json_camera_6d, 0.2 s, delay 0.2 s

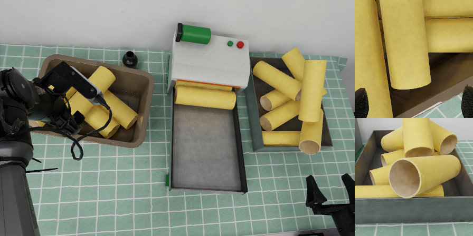R 392 160 647, -8 -82 57, 99 1 16, 100. L -250 -19 552, -8 5 100, 75 66 3, 74. Camera 733, 17 -32 -93
{"right": {"position": [0.392, 0.160, 0.647], "rotation": [0.133, -0.577, -0.806, 0.988, 0.011, 0.156], "gripper": 0.100}, "left": {"position": [-0.250, -0.019, 0.552], "rotation": [0.652, -0.753, 0.089, 0.754, 0.656, 0.028], "gripper": 0.074}}

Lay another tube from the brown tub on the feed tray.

{"right": {"position": [0.392, 0.160, 0.647], "rotation": [0.133, -0.577, -0.806, 0.988, 0.011, 0.155], "gripper": 0.100}, "left": {"position": [-0.297, -0.018, 0.545], "rotation": [0.563, -0.816, 0.130, 0.812, 0.576, 0.096], "gripper": 0.075}}
